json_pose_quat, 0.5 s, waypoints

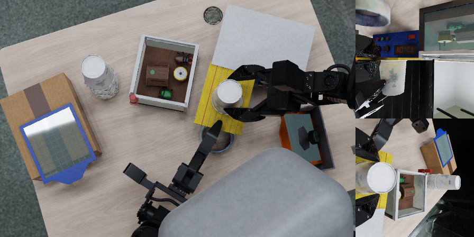R 340 -126 144, 32 69 -64, 90 -43 0, 62. L 289 -90 92, 66 -75 0, 0 -1 100, 4. Camera 157 50 1233, 15 -5 -99, -31 -95 0
{"right": {"position": [0.340, -0.126, 0.144], "rotation": [0.228, -0.766, -0.484, -0.356], "gripper": 0.062}, "left": {"position": [0.289, -0.090, 0.092], "rotation": [0.659, 0.663, 0.251, 0.251], "gripper": 0.004}}

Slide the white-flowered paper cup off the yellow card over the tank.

{"right": {"position": [0.344, -0.128, 0.144], "rotation": [0.225, -0.767, -0.483, -0.358], "gripper": 0.058}, "left": {"rotation": [0.659, 0.663, 0.250, 0.250], "gripper": 0.000}}
